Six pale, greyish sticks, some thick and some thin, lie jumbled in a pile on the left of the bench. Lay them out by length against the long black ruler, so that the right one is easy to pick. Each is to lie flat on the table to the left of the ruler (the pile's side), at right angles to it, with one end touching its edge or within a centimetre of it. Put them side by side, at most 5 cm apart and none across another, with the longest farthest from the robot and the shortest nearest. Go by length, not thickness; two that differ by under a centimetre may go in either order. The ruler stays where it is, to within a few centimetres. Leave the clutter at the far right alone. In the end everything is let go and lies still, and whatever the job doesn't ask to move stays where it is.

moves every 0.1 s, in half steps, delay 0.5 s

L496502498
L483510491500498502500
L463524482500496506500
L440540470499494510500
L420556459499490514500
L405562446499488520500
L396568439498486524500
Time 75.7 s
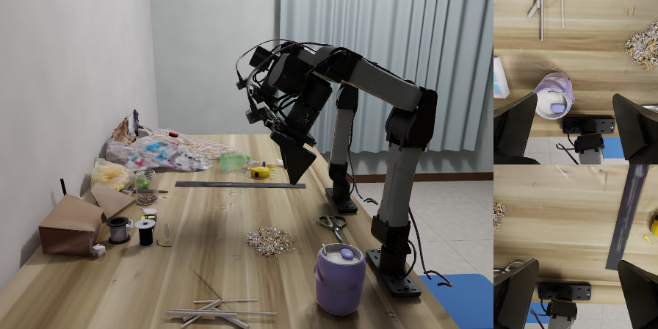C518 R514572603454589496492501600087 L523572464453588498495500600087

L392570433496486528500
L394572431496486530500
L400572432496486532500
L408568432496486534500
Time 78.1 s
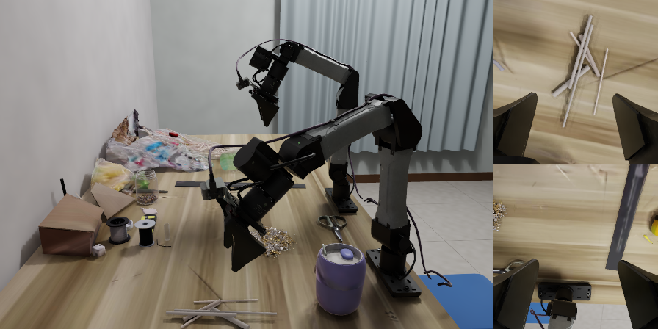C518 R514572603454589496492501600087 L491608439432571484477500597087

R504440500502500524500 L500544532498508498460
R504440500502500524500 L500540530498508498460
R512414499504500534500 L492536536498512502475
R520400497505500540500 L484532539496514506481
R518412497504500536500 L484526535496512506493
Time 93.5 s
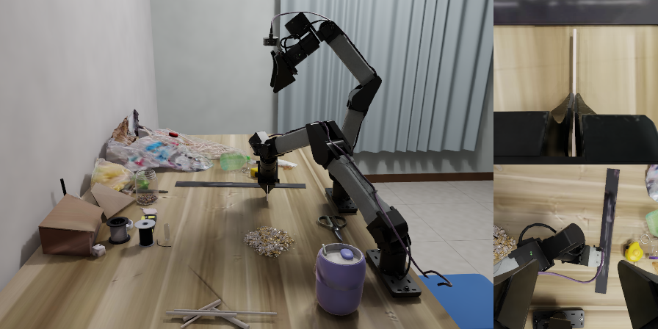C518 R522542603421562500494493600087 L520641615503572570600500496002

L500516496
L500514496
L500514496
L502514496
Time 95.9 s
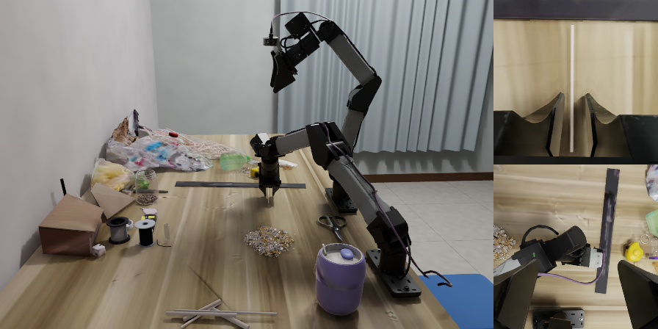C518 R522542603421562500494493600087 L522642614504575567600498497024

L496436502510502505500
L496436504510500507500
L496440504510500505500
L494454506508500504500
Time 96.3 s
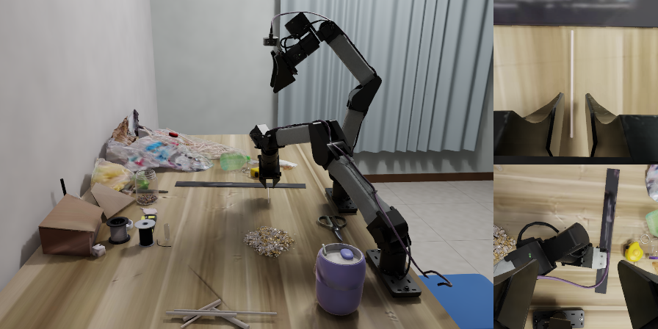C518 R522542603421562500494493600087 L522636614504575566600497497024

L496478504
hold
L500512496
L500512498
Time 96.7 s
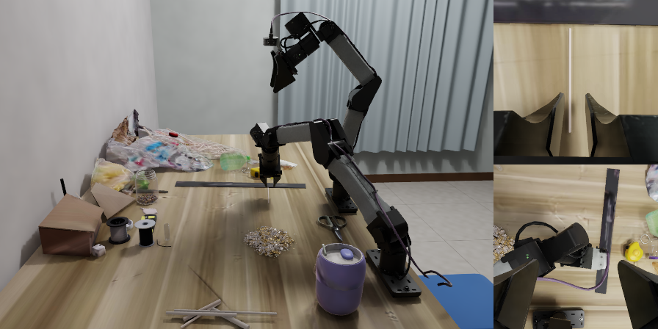C518 R522542603421562500494493600087 L522633614504575566600497497024

L500512498
L500510500
L500510500
L502510500
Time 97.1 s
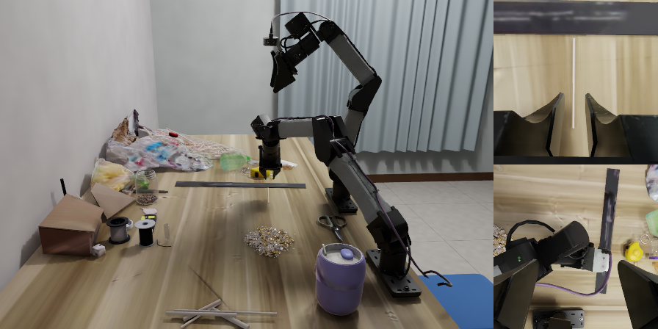C518 R522542603421562500494493600087 L522627615502573569600500497024

L502510500
L502510500
L502510500
L500510500
L502510500
L502508500
L500508500
L500508500
L500508500
L492508494
L467506476500492500500
L431504444500482500500
L390500405500472500500
L354476369504460504500
L330442337509452511500
L326420307513446515500
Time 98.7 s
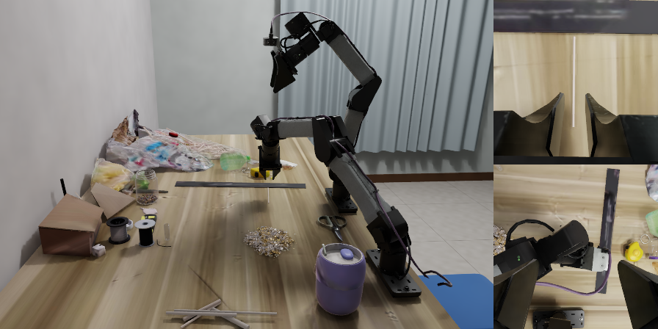C518 R522542603421562500494493600087 L521627614502573568600499498024

L332414279515440519500
L351426250511436519500
L379442228509432517500
L410452212505430516500
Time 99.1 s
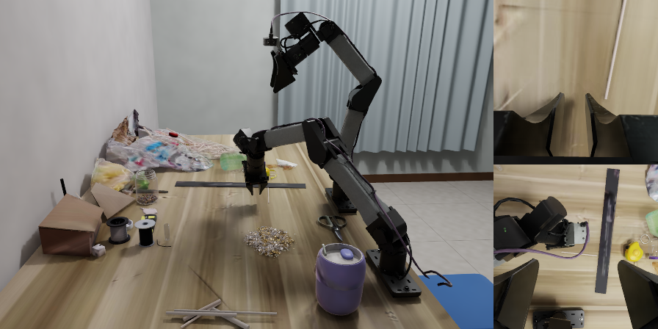C518 R522542603421562500494493600087 L505637595496578562599493514024

L444458206503428518500
L478458210501428520500
L508462222499428520500
L532466240497430520500
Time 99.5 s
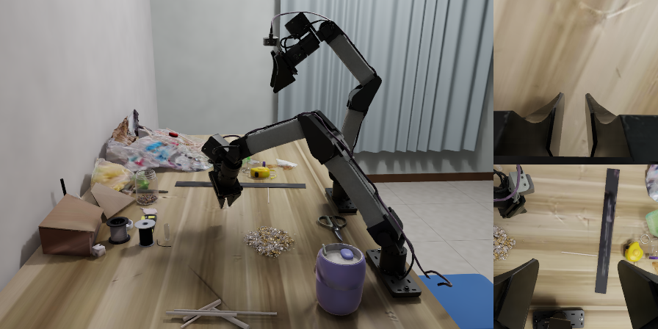C518 R522542603421562500494493600087 L480632554474577558588494547024

L553472261495434520500
L571478290493438518500
L577480323491444515500
L573480354489450515500
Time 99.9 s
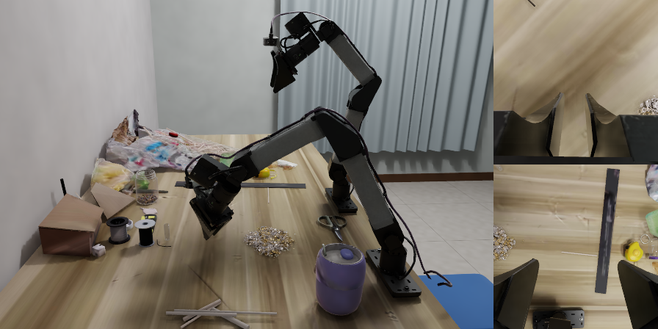C518 R522542603421562500494493600087 L474632503453577543562493579024

L563480384489458515500
L548480411487466513500
L528478440487476511500
L506476464487486511500
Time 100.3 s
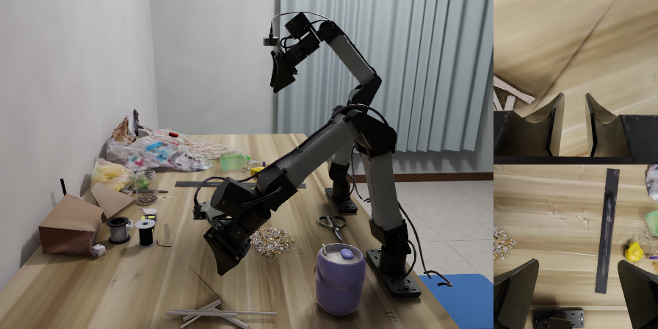C518 R522542603421562500494493600087 L487633464440576524529493595024

L495474480489492509500
L493474484489494509500
L493474484489494509500
L493476484489494509500
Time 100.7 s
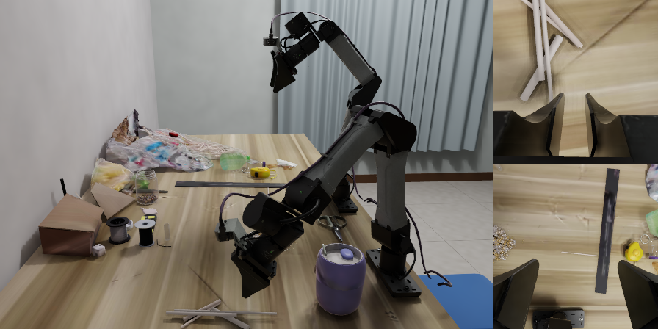C518 R522542603421562500494493600087 L499635447435575510508494599024

L493476486490494507500
L495478486492494507500
L495486490494496504500
L498496494
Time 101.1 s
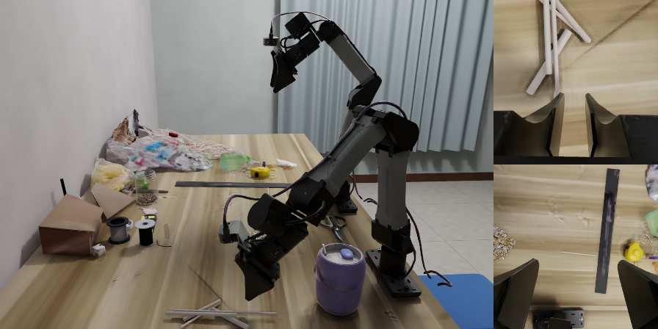C518 R522542603421562500494493600087 L500635445434575508507495600024

hold
hold
hold
hold
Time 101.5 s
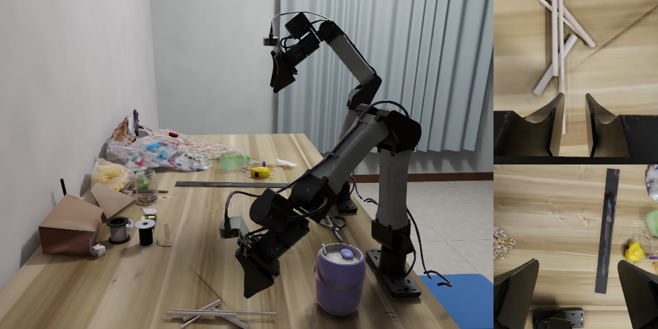C518 R522542603421562500494493600087 L499632444431573505505498600024

L498520494
L497532488500498500500
L495544484
L497552484
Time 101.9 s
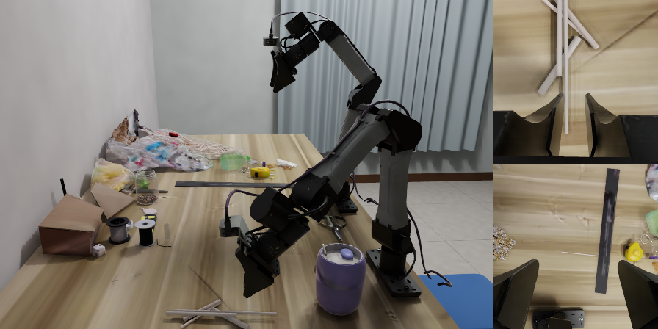C518 R522542603421562500494493600087 L499631443431572503504500600024

L497552488
L497542492
L494536496
L494536500
L496540500
L496542502
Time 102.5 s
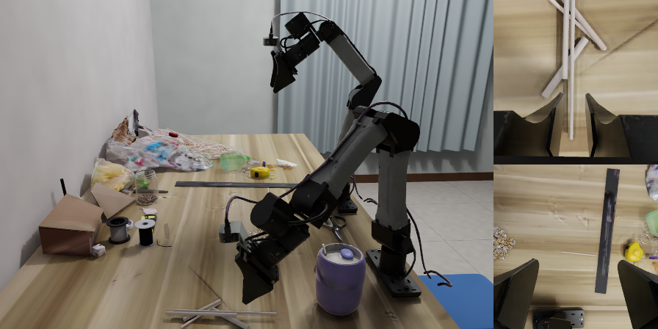C518 R522542603421562500494493600087 L499634441430571501502500600024

L498542504
L500536504
L502530506
L502526506
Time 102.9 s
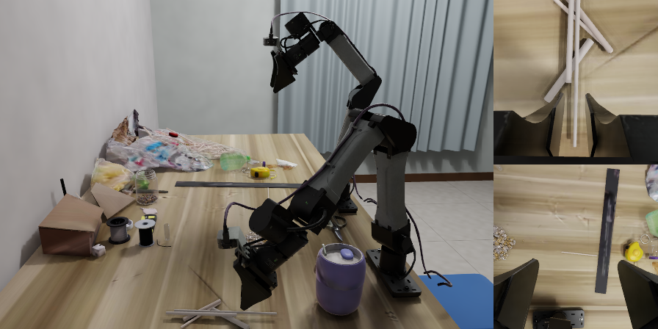C518 R522542603421562500494493600087 L497637439429571501502501600024

L502526506
L502526506
L504526506502502496500
L504524506
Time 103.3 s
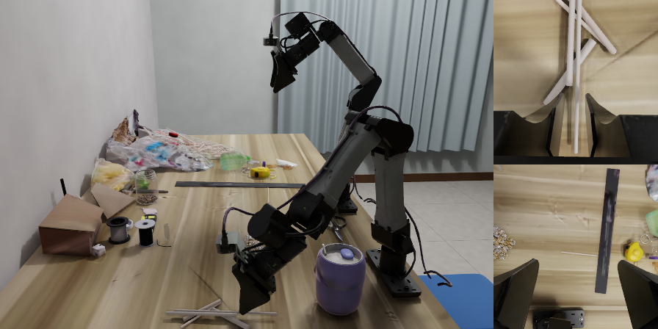C518 R522542603421562500494493600087 L497639439429571501502501600024

L502514506
L498504502
hold
hold
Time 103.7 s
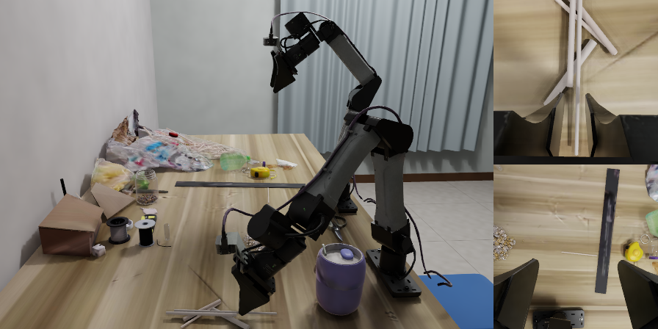C518 R522542603421562500494493600087 L497640439430571501502501600024

hold
hold
L500500502502502500476
L500500502502502500476
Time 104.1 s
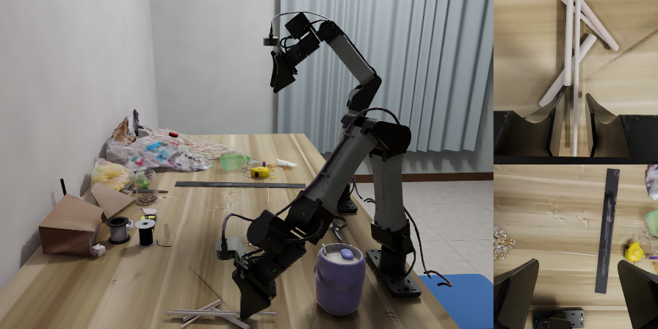C518 R522542603421562500494493600087 L497642439431572501502500600024

L500500502502502500488
hold
hold
hold
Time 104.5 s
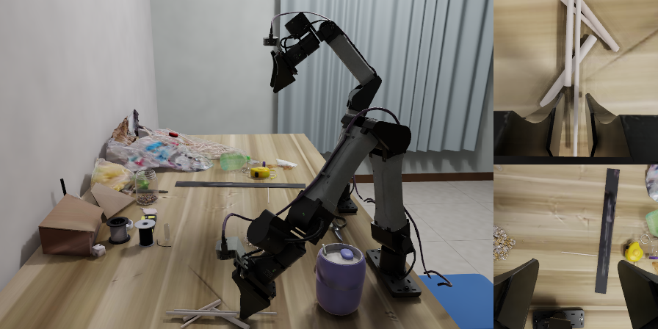C518 R522542603421562500494493600087 L497642439430572501502500600018

L498452504
L500406504
L498360502
L500324502
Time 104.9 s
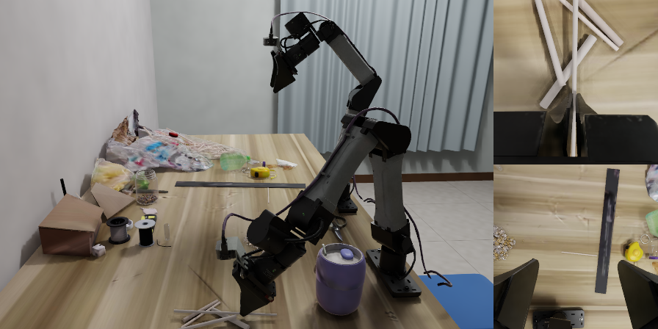C518 R522542603421562500494493600087 L497642439430572501502500600003

L506362506
L519424513
L529482518505500490497
L525496516505500490497
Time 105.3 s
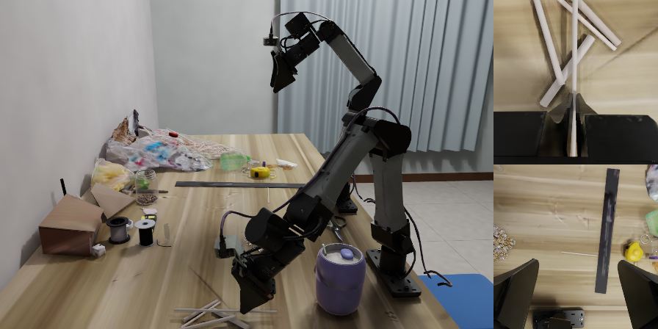C518 R522542603421562500494493600087 L497639439432573502502499600004

L517490509
L514486505
L510484505
L504480502
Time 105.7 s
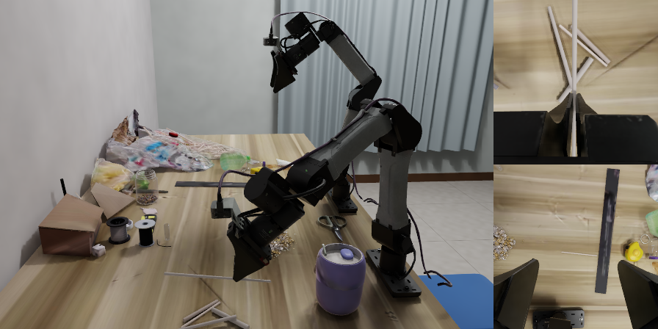C518 R522542603421562500494493600087 L494620438428570501503501600003

L500480500
L498488498
L498496496
L498498496
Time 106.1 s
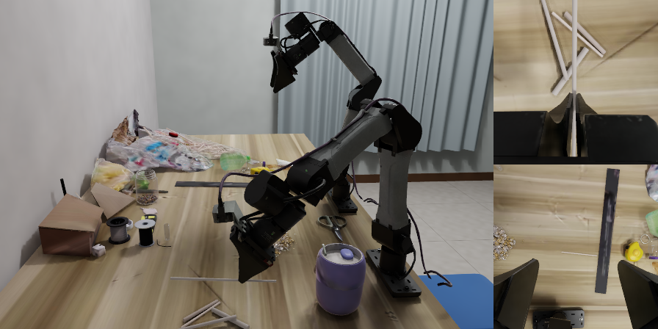C518 R522542603421562500494493600087 L497621439431573503503499600003

L496498496
L496498498
L496498498
L496498498
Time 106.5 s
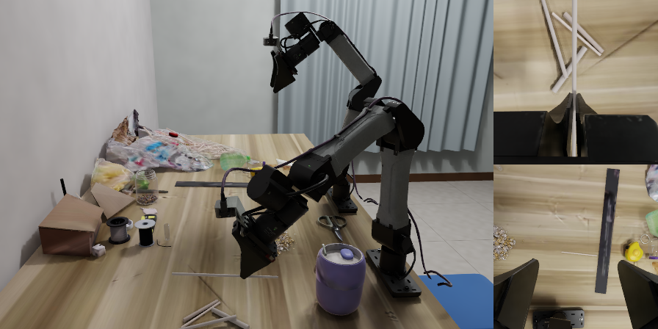C518 R522542603421562500494493600087 L497619440431572502503499600003

L498500496
L498500496
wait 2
L494500504500502500497
L479500521500508500497
L457500545500518498497
L435506582500532496497
L420520619503544492497
L418538653503554488497
L418544685503562486497
L424544718503568488497
L436544746505574488497
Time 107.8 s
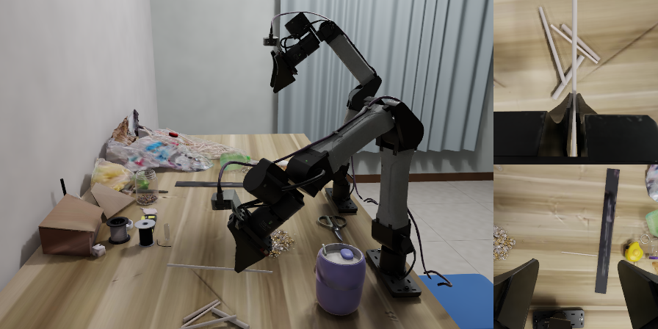C518 R522542603421562500494493600087 L493615443428570504508502600003

L459550770505578488497
L486556784503580486497
L518566794503580484497
L530560696501556484497
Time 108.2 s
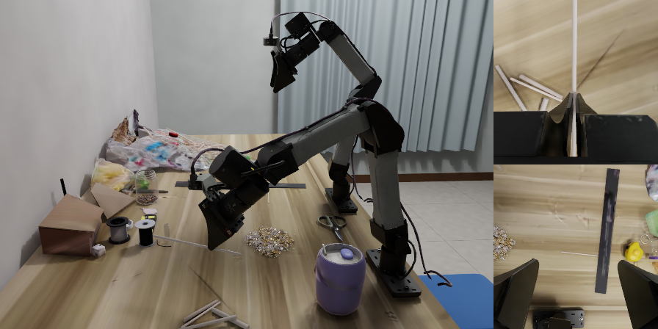C518 R522542603421562500494493600087 L477615467433571523536504593003

L552564692501556484497
L572566699499558484497
L591570736499566486497
L589568684499552486497
